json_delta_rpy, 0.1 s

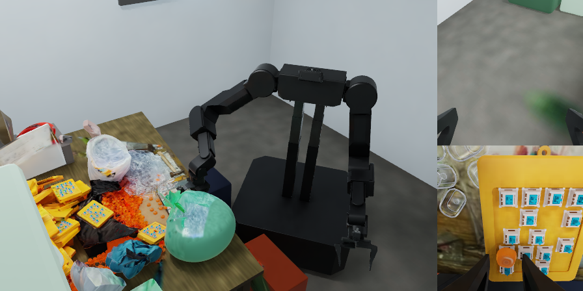R 404 -404 37, -1 0 -100, -61 -79 1, 30. L 609 279 78, 83 9 -55, 1 -99 -15, 99. Base. Camera 1624 100 1222, -78 -26 -56, -32 95 0

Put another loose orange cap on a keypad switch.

{"right": {"position": {"x": -3.2, "y": -0.2, "z": 0.1}, "rotation": {"roll": 0.2, "pitch": 0.9, "yaw": -0.9}}}
